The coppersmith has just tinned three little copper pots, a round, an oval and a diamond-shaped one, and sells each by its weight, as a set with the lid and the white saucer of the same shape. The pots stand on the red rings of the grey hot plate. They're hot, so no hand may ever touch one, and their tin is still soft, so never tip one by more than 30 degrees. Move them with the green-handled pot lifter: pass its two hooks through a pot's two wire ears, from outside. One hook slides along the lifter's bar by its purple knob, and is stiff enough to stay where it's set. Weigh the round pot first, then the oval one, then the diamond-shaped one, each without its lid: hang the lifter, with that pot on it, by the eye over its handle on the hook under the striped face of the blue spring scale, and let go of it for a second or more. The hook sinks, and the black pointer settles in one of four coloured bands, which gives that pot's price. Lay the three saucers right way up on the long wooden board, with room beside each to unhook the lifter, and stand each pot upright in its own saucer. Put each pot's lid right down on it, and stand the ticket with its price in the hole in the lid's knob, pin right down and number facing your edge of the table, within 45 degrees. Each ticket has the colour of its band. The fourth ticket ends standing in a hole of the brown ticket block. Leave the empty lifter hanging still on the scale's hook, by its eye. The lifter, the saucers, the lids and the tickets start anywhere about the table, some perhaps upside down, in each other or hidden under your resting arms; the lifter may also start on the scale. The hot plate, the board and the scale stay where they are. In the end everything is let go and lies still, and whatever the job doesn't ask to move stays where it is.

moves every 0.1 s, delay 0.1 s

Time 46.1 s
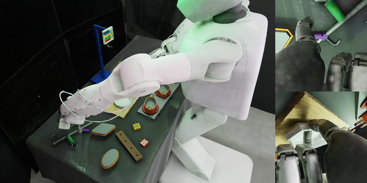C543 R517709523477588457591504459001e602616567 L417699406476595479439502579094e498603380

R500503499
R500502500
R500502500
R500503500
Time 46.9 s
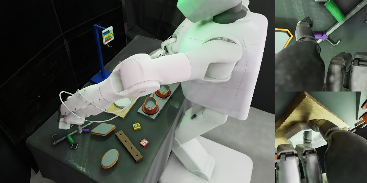C543 R517710523477587457591504459001e601616566 L417699406476595479439502579094e498603380

R500501500500500500522
R500501500500500500522
R500500500500500500512
hold
hold
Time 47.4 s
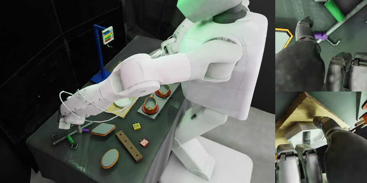C543 R517710523477587457591504459019e601616566 L417699406476595479439502579094e498603380

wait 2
R501494501
R501487502
R501478503
R501471503
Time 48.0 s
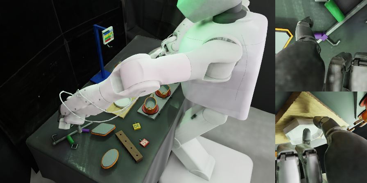C543 R517706523477587457591504459019e604614567 L417699406476595479439502579094e498603380

R500463503
R499458502
R499462502
R500469502
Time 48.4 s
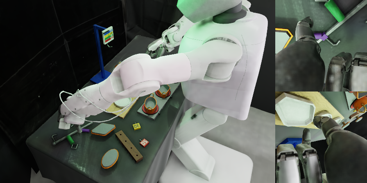C543 R517690524478587457591504460019e612608568 L417699406476595479439502579094e498603380

R500484501
R499496501
hold
hold
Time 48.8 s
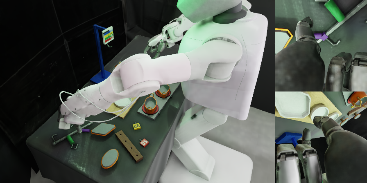C543 R517684524477587457591504459019e615605568 L417699406476595479439502579094e498603380

L499502501500500500483
L499503501500500500483
L500504502
L500504502
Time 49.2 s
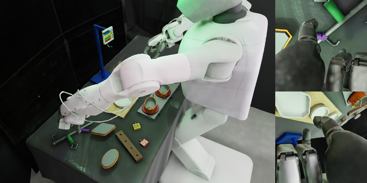C543 R517684524477587457591504459019e615605568 L416700406476595479439502579077e498604380

L500504502
L500504502
L500504503501500500481
L500504502501499500481
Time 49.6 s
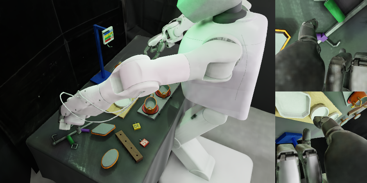C543 R517684524477587457591504459019e615605568 L416701407476595479439502579071e497605381

L500504502500500500495
L499503502
L499503502
L500504502
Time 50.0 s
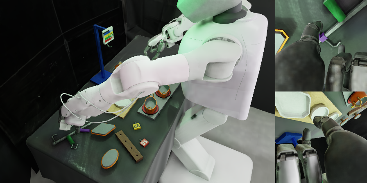C543 R517684524477587457591504459019e615605568 L416703408476595480439501579057e497606382

L500504502
L500503502500500500480
L500503502500500500480
L500504502500499500495
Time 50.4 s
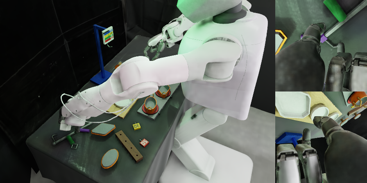C543 R517684524477587457591504459019e615605568 L416704408476595479439501579042e497608383

L500504502
L499504502
L499504502
L500503502
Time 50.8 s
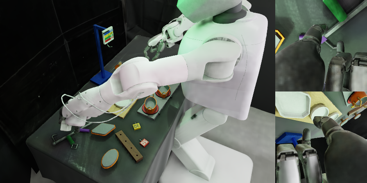C543 R517684524477587457591504459019e615605568 L415706409476595479438501579037e497609384

L500503502500501500484
L500504502501501500484
L500504502501500500495
L500504502
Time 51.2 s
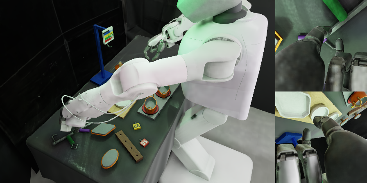C543 R517684524477587457591504459019e615605568 L415707410475595480439501579022e497611385

L500504502
L500504502
L499503501
L499503501
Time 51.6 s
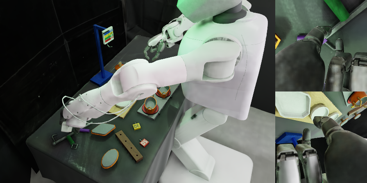C543 R517684524477587457591504459019e615605568 L415709410475595480439501579022e497612386

L501504500
L501504500
L500504500
L500503501
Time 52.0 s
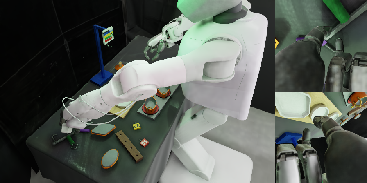C543 R517684524477587457591504459019e615605568 L415710410475595480439501579022e497614386

L500503501
L500504500
L500505500
L500504500
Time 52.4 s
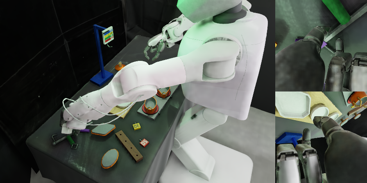C543 R517684524477587457591504459019e615605568 L415712410475595480439501579022e497615387

L501503501
L501503501
L500503501
L500503500
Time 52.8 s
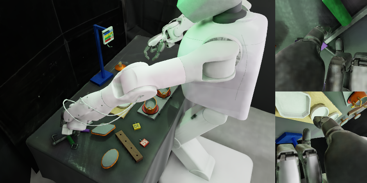C543 R517684524477587457591504459019e615605568 L415713410475595480439501579022e497617388

L500503500
L500503500
L501502501
L500500500
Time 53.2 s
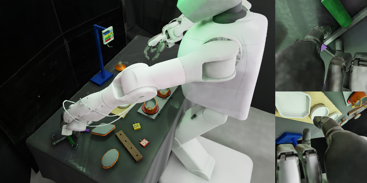C543 R517684524477587457591504459019e615605568 L415714410475595480439501579022e497618388

hold
L501500500
hold
hold
hold
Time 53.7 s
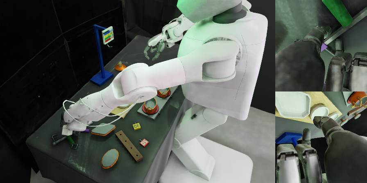C543 R517684524477587457591504459019e615605568 L415714410475595480439501579021e497618388

hold
L500499500
L500499500500500500480
L500500500500500500480
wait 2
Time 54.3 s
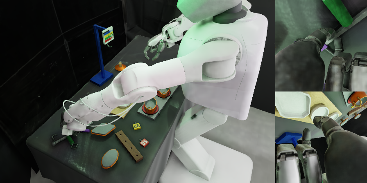C543 R517684524477587457591504459019e615605568 L415714410475595480439501579006e497617388

hold
L500491500
L500483500
L498473499504499500498
L499467499507498499498
L500462499512496499498
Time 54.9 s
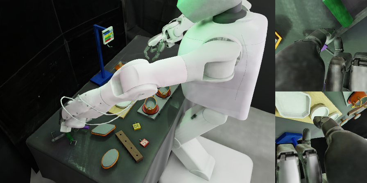C543 R517684524477587457591504459019e615605568 L415705410476596483438498579006e497611383

L500459500517496498498
L499463499516496498498
L500468499513496498498
L500483500507498499498
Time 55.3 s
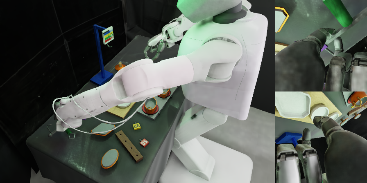C543 R517684524477587457591504459019e615605568 L415689410480598503433484573006e500604374

L499496500
hold
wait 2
R496498499499501502500e499502500
R486490495495503505500e497506500
